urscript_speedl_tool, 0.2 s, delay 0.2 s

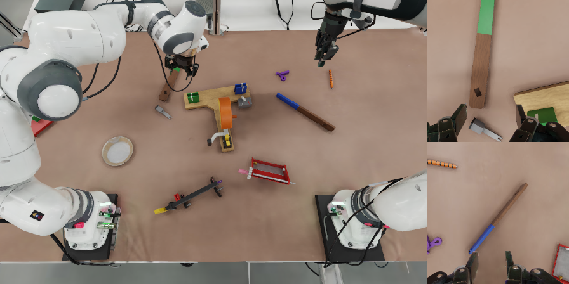R 402 657 583, 4 96 -28, 5 -28 -96, 35. L -165 792 625, -31 95 5, 94 31 -13, 65. Camera 934, -1 94 35, 100 1 0

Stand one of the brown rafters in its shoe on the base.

speedl(in_tool([0.000, 0.000, 0.000, 0.00, 0.00, 0.00]), a=5) # right
rq_move(149) # right
speedl(in_tool([0.035, -0.026, 0.058, 0.01, 0.04, 0.11]), a=5) # left
rq_move(59) # left
